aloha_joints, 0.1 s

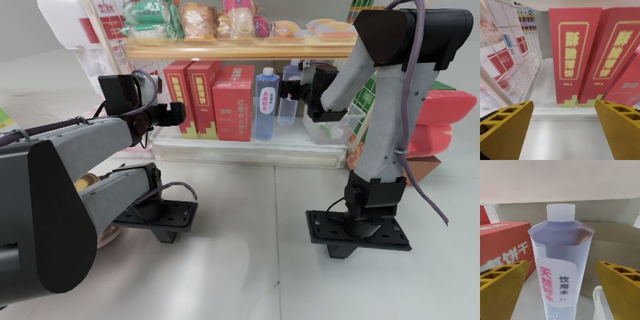R joints 10 109 44 66 -7 -1, 492 -146 187, 96 28 2, 28 -96 1, 94. L joints 17 31 12 3 17 3, 271 284 174, 96 0 -27, 1 -100 2, 87. Camera -233 -7 422, 74 9 -66, 10 -100 -2
[0.294, 0.546, 0.203, 0.053, 0.292, 0.055, 0.92, 0.168, 1.895, 0.767, 1.144, -0.115, -0.014, 1.00]

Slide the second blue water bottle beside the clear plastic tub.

[0.285, 0.515, 0.224, -0.015, 0.279, 0.068, 0.92, 0.178, 1.948, 0.805, 1.125, -0.096, -0.011, 1.00]
